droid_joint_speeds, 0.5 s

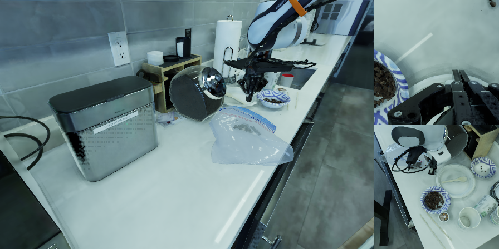R joints 7 19 -7 -117 3 138 13, 601 -2 64, 2 0 -100, 27 96 1, 5. Camera 89 559 400, 74 -38 -55, -46 -89 0

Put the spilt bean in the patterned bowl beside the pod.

[0.00, 0.00, 0.00, 0.00, 0.00, 0.00, 0.00, 1.00]
